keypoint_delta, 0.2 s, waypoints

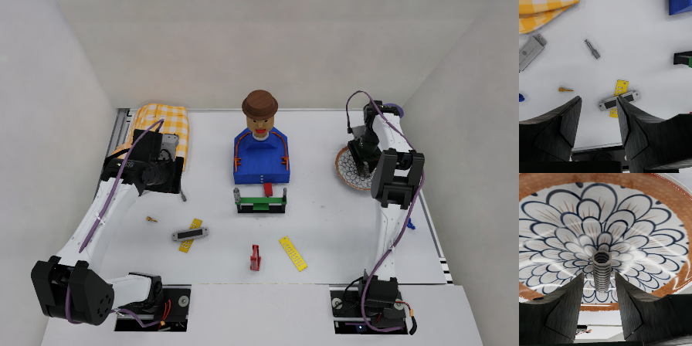R 357 910 575, 0 100 -1, 97 0 23, 39. L -273 758 433, 7 85 53, 99 1 -15, 47. Camera 935, -2 85 53, 100 2 0

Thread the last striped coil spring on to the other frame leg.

R501500501495501500504500502 L500500500504500499496500501
